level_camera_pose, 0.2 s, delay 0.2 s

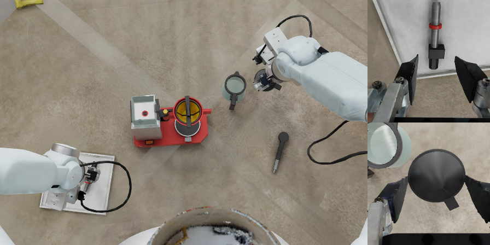R 237 1347 478, -9 98 17, 85 -2 53, 66. L -267 1389 221, 5 98 16, -95 0 31, 42. Camera 1435, 0 97 25, 100 0 0
R559837370491598517585498553066 L433847305505598516405500531042

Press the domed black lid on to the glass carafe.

R554835369492598516596504527024 L433848306505598517405500530042
